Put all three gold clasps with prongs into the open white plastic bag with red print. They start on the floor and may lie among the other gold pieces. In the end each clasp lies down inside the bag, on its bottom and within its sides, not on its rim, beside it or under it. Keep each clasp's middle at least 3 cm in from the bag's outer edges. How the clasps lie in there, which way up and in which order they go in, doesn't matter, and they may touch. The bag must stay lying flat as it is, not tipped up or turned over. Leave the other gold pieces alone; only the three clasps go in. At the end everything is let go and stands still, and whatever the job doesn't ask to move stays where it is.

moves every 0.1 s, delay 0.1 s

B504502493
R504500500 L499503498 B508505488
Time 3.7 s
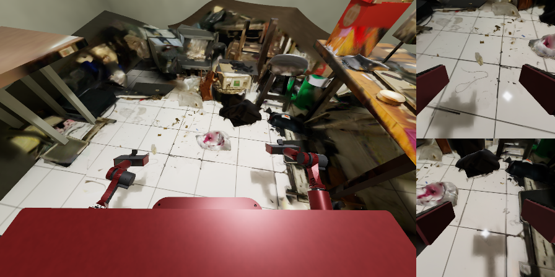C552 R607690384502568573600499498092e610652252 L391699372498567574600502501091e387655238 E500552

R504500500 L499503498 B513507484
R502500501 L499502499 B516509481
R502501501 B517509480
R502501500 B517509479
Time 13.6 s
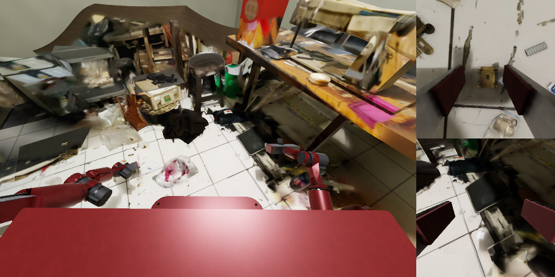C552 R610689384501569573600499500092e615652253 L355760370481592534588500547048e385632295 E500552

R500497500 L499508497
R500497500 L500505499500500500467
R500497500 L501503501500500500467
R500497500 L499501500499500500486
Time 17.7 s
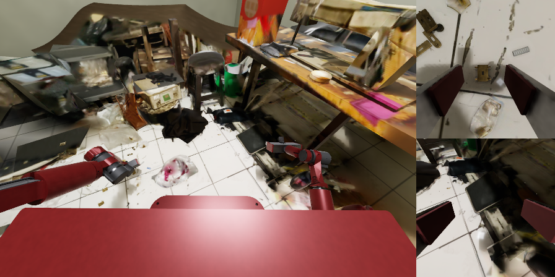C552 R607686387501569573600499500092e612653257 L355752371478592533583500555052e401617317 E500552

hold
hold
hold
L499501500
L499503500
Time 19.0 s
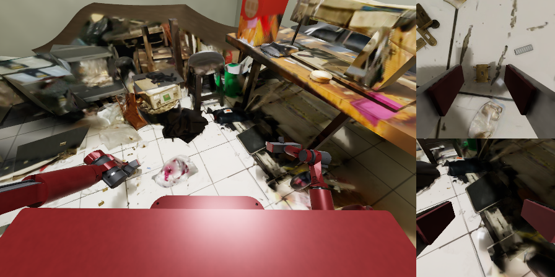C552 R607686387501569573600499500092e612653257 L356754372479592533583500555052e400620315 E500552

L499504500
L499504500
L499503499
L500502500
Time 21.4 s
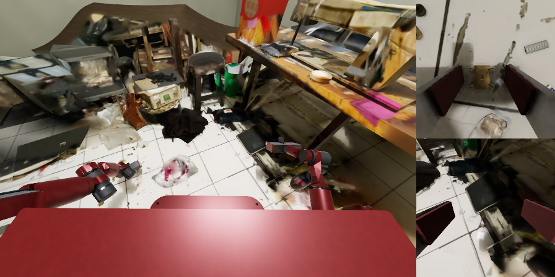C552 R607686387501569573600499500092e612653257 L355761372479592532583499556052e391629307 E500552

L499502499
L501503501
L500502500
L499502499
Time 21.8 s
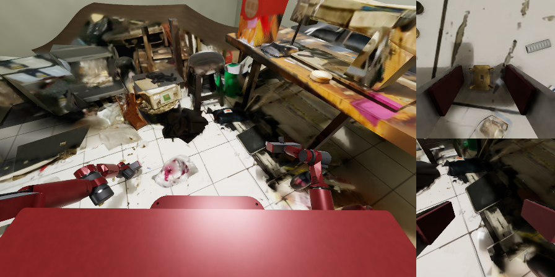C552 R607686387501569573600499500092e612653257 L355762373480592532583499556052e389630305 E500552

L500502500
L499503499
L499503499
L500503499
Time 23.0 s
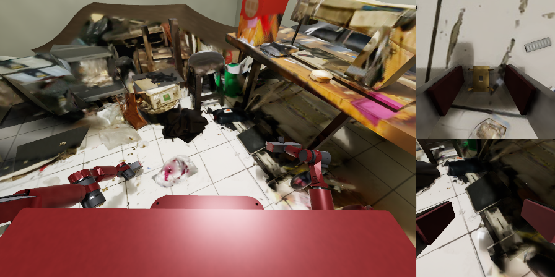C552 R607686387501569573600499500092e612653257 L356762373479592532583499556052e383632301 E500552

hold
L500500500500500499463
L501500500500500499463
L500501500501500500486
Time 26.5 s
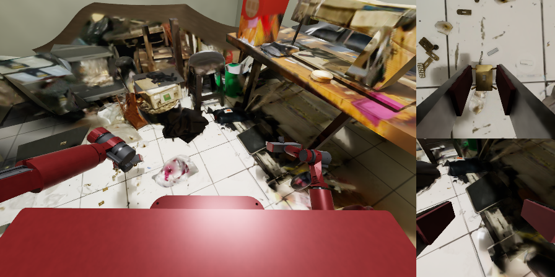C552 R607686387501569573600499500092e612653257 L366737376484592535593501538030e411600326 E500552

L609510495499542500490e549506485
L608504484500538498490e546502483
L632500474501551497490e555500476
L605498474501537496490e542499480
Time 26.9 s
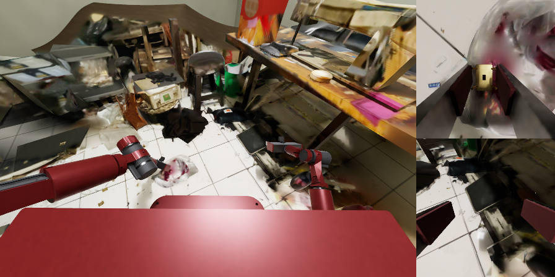C552 R607686387501569573600499500092e612653257 L430741372517593534587502451030e437603318 E500552

L541500486500514498490e516500492
L508500497
hold
hold
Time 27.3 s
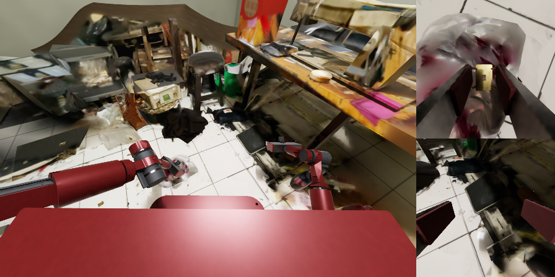C552 R607686387501569573600499500092e612653257 L450741367527592529573500432030e447603314 E500552

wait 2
L499506502
L498512504
L498514503
L498509501
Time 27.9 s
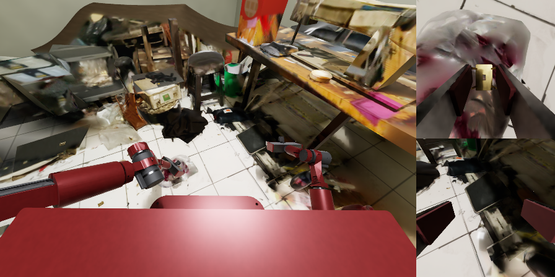C552 R607686387501569573600499500092e612653257 L449744368527592529574500432030e444606314 E500552

L498509502
L499512503
L497514503
L498509502
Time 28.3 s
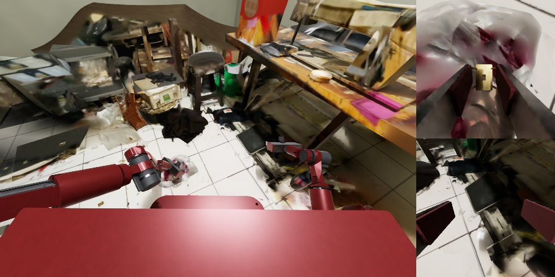C552 R607686387501569573600499500092e612653257 L449748369527592529574499432030e440610313 E500552

L498510501
L499513503
L498514503
L497508501
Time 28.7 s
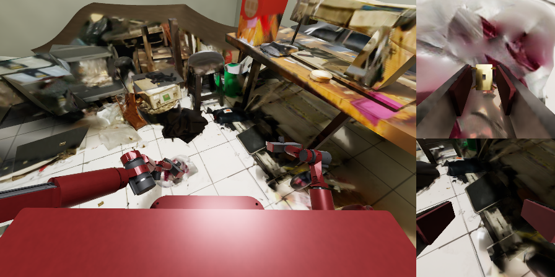C552 R607686387501569573600499500092e612653257 L449753370527592529574499432030e434616312 E500552

L498507499
L500507500
L499505499500500501515
L499502499500500501515
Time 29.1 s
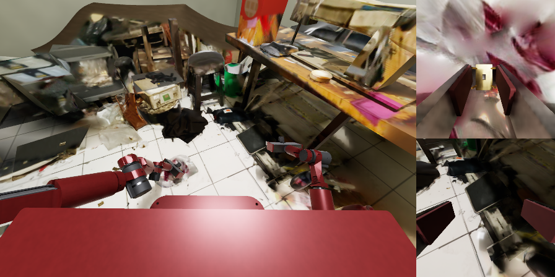C552 R607686387501569573600499500092e612653257 L448756371527592529574500432034e431619310 E500552

L500501499500500500505
hold
hold
hold
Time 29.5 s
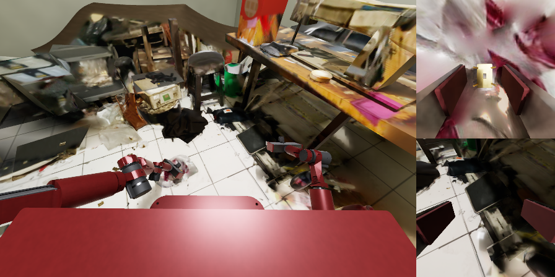C552 R607686387501569573600499500092e612653257 L448756370526592529574500432044e432617311 E500552

L500477500
L499454500
L488450498500499499508
L478453497501500499508
L470459496
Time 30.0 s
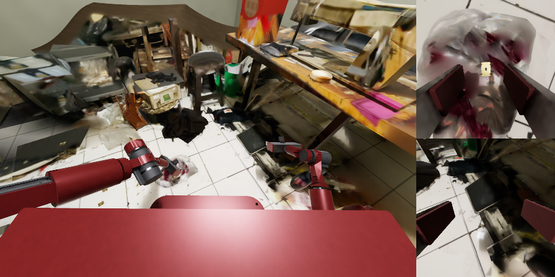C552 R607686387501569573600499499092e612653257 L443740369527592528573500431051e442602316 E500552

L462464492
L461464492
L460465491
L460466491
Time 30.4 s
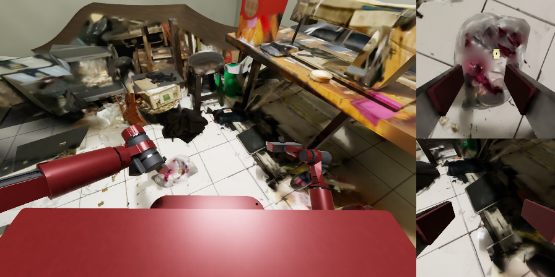C552 R607686387501569573600499500092e612653257 L427724365527592529573500432052e444590321 E500552

L460465491
L478480495
L494495500
hold
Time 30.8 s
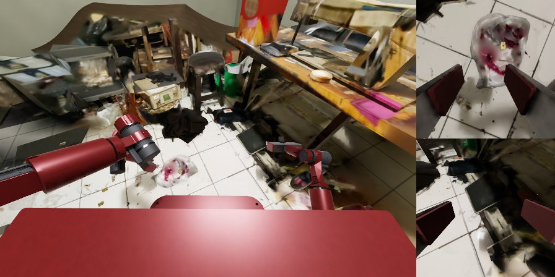C552 R607686387501569573600499500092e612653257 L414713363526592529574501432052e441584325 E500552

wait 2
L495506500499497500500e495504501
L477521500498489499500e482516503
L453538498497479499500e464531503
L430551492496470499500e449542501
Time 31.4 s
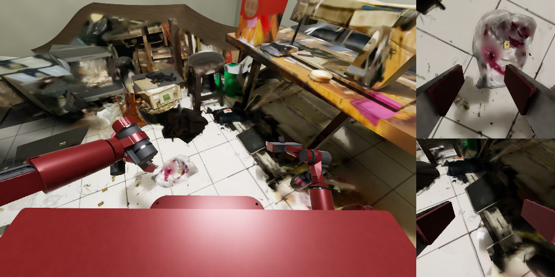C552 R607686387501569573600499500092e612653257 L409719363524592530581498441052e435589325 E500552

L409558485496463499500e436550495
L389559476497459501500e426553487
L379550468498459502500e424549479
L375540463500460502500e424543472
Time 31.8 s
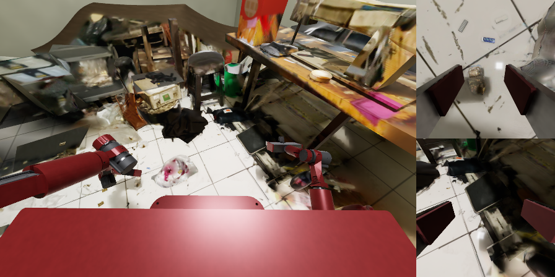C552 R607686387501569573600499500092e612653257 L375740359509593535599495486052e412607323 E500552

L379527459501464504500e430534468
L391515460501469504500e440525469
L416506468502477504500e454516474
L451501480501487503500e473508485
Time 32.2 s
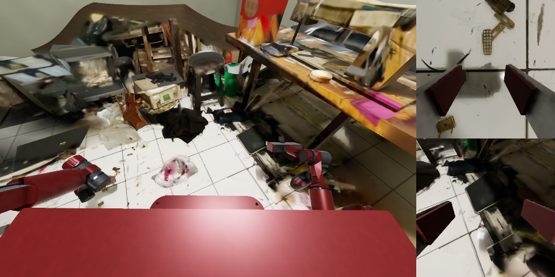C552 R607686387501569573600499500092e612653257 L320753342484593534589499545052e382622310 E500552

L481500492500495501500e490503494
L496500498
hold
hold
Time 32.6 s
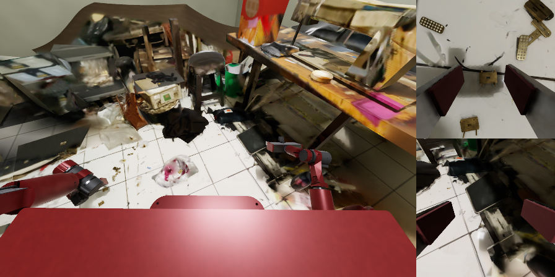C552 R607686387501569573600499500092e612653257 L311753338480592533585500552052e375624307 E500552

hold
L502506500
L505512499
L503509499
L502509499
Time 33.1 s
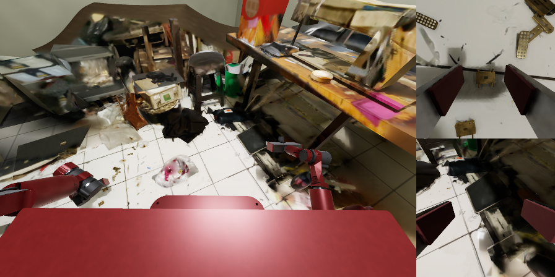C552 R607686387501569573600499500092e612653257 L312755339480592533585500552052e375625305 E500552

L502512500
L501511499
L500508498
L499506499
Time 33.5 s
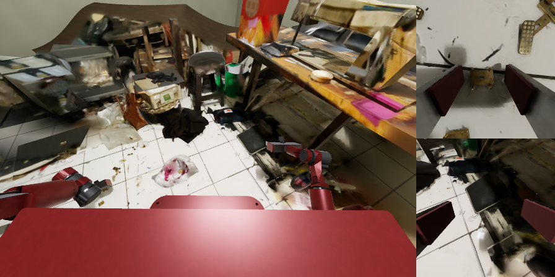C552 R607686387501569573600499500092e612653257 L314760339480592533586500552052e374629301 E500552

L499505500
L500504499501500500463
L500503499501500500463
L499501500500500500483
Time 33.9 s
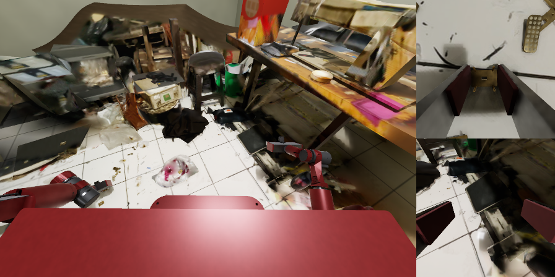C552 R607686387501569573600499500092e612653257 L314762339480592534585499552033e373630299 E500552

L499500499500500500483
L500500499500500500483
hold
L506478502
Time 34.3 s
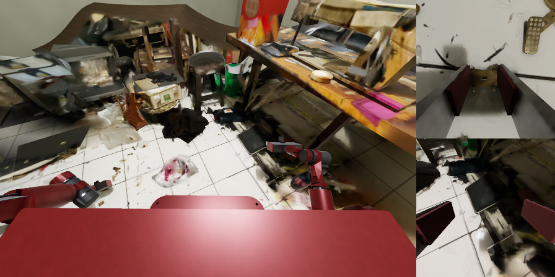C552 R607686387501569573600499500092e612653257 L313762339480592534586499552033e374629300 E500552

L511456504
L528454516
L540461520
L544464517
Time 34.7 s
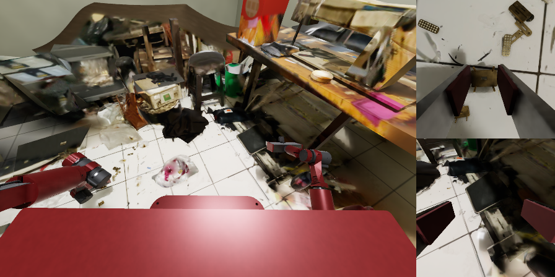C552 R607686387501569573600499500092e612653257 L320747340480592533586500552033e385618314 E500552

L543464517
L523479509
L506495503
hold
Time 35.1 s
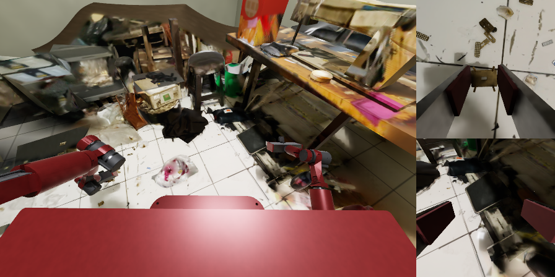C552 R607686387501569573600499499092e612653257 L334736346481592534586499551033e399607323 E500552

hold
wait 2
L519504511499505500490e511499501
L572513537498518499490e538497501
L635517561498532499490e569493499
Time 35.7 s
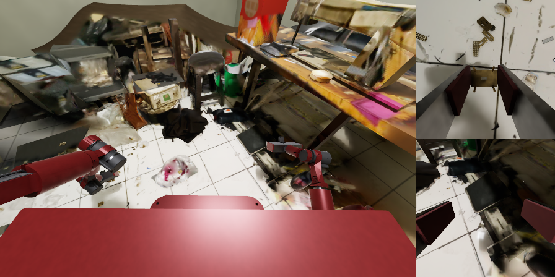C552 R607686387501569573600499500092e612653257 L340737348482592534589501546033e403607323 E500552

L597510541499521499490e549494498
L617503540500524499490e554489494
L668495548501536500490e576481488
L614494529501522498490e549487491
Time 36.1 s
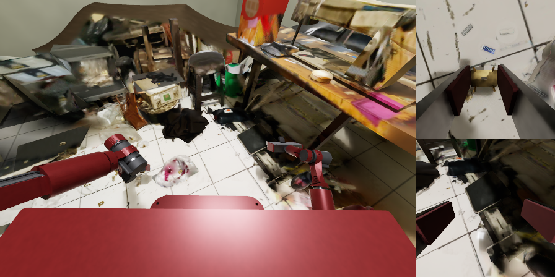C552 R608686387501569573600499499092e612653257 L394741368498593537600501504033e426604322 E500552

L593489517501518499490e538488490
L584488513502518501490e535487490
L547493506502508499490e518493494
L506499500
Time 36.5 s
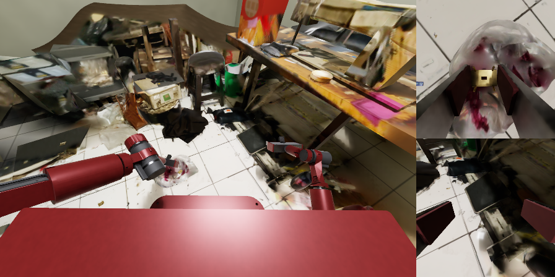C552 R608686387501569573600499499092e612653257 L435737376510592538597500476033e445598317 E500552

hold
hold
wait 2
L500506500
L500512500
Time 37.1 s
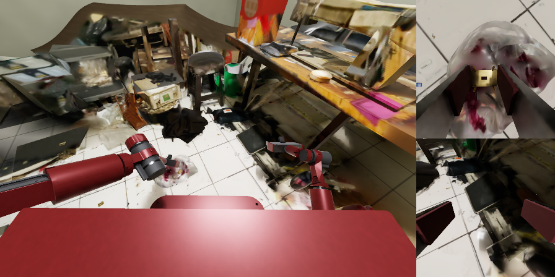C552 R608686387501569573600499499092e612653257 L435737377510592538597500476033e445598317 E500552

L499514500
L499509499
L499509499
L500513500
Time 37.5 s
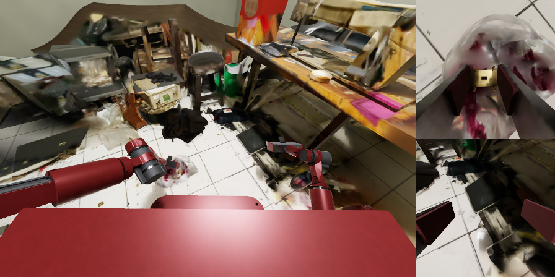C552 R608686387501569573600499499092e612653257 L435741376510592538597500477033e443603316 E500552

L499515499
L499509499
L499509499
L499512500
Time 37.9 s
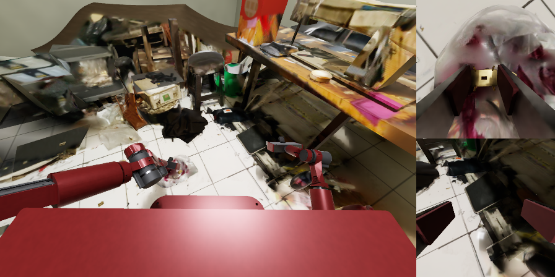C552 R608686387501569573600499499092e612653257 L435746377510592538597500477033e441608314 E500552

L499514499
L499509499
L499509499
L500512500
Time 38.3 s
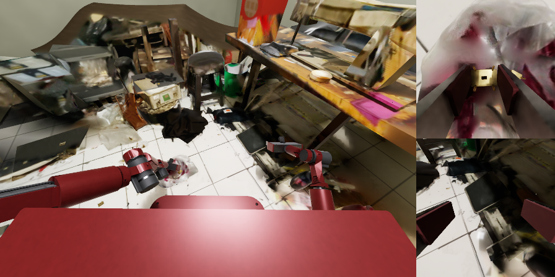C552 R608686387501569573600499499092e612653257 L435750377510592538597500477033e438613312 E500552

L498514498
L499511499
L499509499
L499505499499500500514
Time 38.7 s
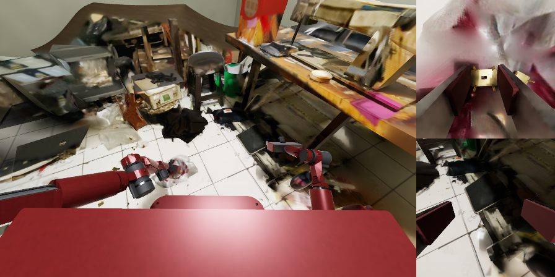C552 R608686387501569573600499499092e612653257 L435755377510592538597500477033e434618310 E500552

L499502499499500500512
hold
hold
hold
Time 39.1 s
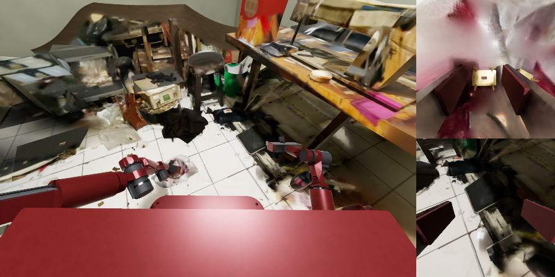C552 R608686387501569573600499499092e612653257 L435756376510592537597499477045e433617310 E500552

hold
L499477500
L499455500
L491452496501500500507
L486454495502500499507
L476460489
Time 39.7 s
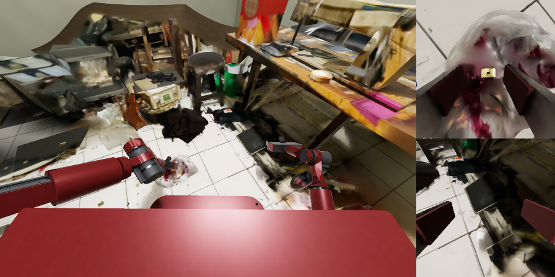C552 R608686387501569573600499499092e612653257 L431740374509592538597500477050e442601317 E500552

L470465485
L466465484
L466466482
L482481492
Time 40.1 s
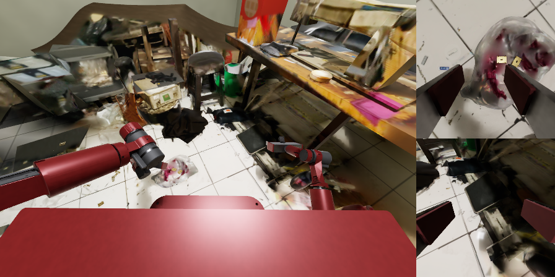C552 R608686387501569573600499499092e612653257 L417725367509592538597500477051e444589322 E500552

L495496498
hold
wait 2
L489507497499497500500e493507501
L457527484498486498500e474527502
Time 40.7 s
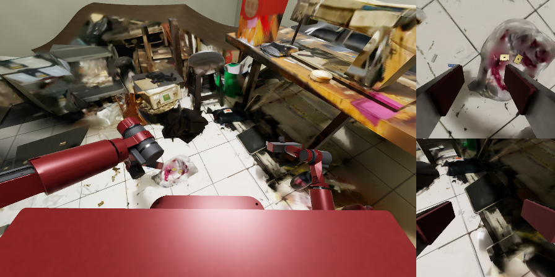C552 R608686387501569573600499499092e612653257 L413722366509592539598500478051e441588323 E500552

L416549465497474497500e451552498
L380560443497466498500e432569489
L355559423497463500500e420575476
L414531451498479501500e453543483
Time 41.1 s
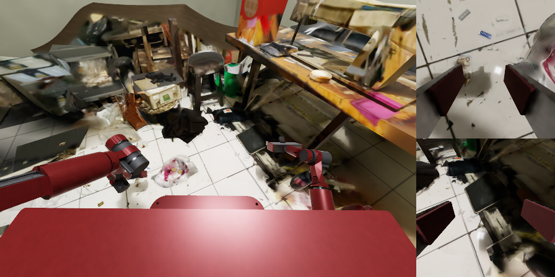C552 R608686387501569573600499499092e612653257 L375743349498593537598495519051e422607320 E500552

L411523444499481503500e452538476
L383521428502474503500e435546464
L385511424501477505500e439539462
L428503451500486503500e462522474
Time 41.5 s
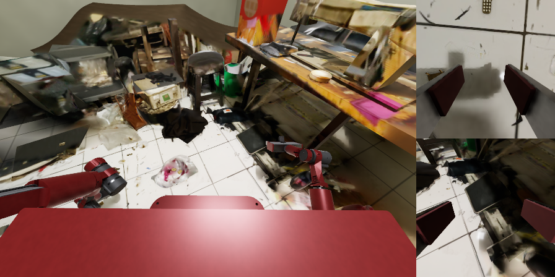C552 R607685388501568573600499500092e612653257 L329753322482593533585498552051e398626309 E500552

L473501479500495501500e486508489
L496500496
hold
hold
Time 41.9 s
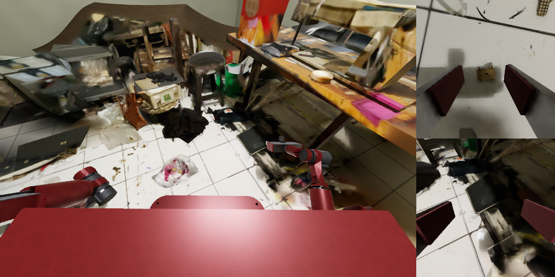C552 R607685387501568573600499499092e612653257 L317753313477592532581500559051e389631304 E500552

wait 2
L500506501499498500500
L500512502499495501500
L499508500500497501500
L500508499500496500500
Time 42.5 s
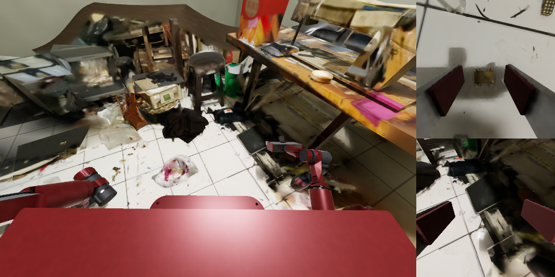C552 R607685387501568573600499499092e612653257 L317756315476592530579500562051e389632303 E500552

L500512501500495500500
L500508501
L500505500
L499507499
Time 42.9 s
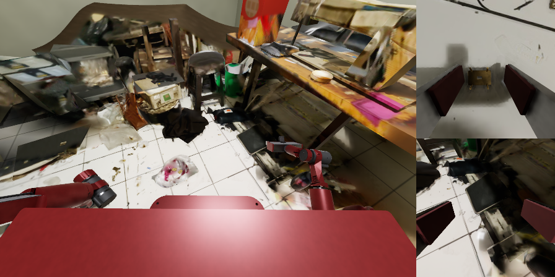C552 R607685387501568573600499499092e612653257 L318760315475592530576500565051e389633301 E500552

L499507499
L500505499
L500503499500499500463
L499502499500499500463
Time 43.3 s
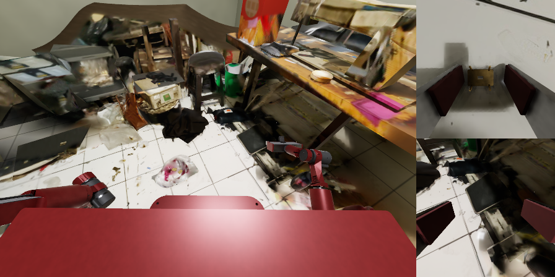C552 R607685387501568573600499499092e612653257 L318762315475592529575500566042e388634300 E500552

L500501500500500500483
L500500500500500500483
L500500500500500500483
hold
L505478502
L511456505
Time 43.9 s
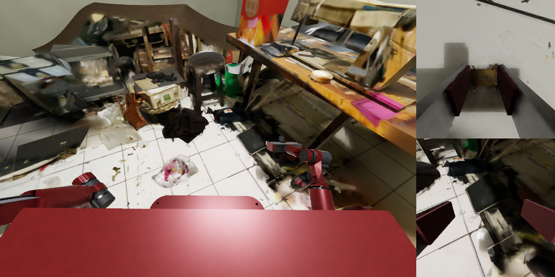C552 R607685387501568573600499499092e612653257 L317760314474592529575500566033e389633301 E500552

L525456512
L537462519
L540465517
L541465519
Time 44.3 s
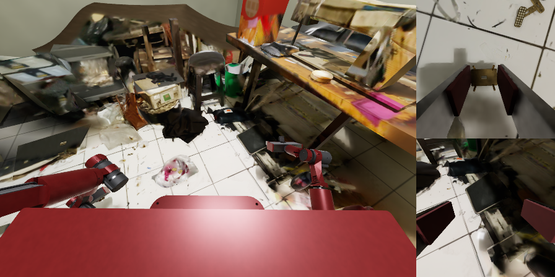C552 R607685387501568573600499499092e612653257 L328743318474592529575501566033e402622313 E500552

L523481512
L507495506
hold
hold
